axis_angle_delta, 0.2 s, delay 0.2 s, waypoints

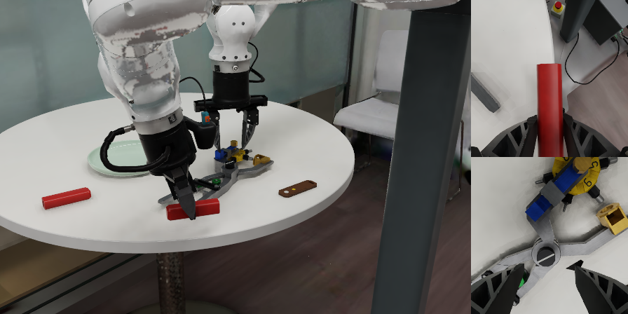R 387 -14 78, -1 0 -100, -65 -76 0, 52. L 311 214 57, -15 -20 -97, -79 61 0, 20. Camera -180 770 465, 53 -75 -39, -82 -58 0

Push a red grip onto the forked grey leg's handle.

right rotation: 0.00 -0.77 -0.64 0.6
left position: 3.1 2.5 -2.5; rotation: -0.01 0.01 1.00 32.7; gripper: 0.0
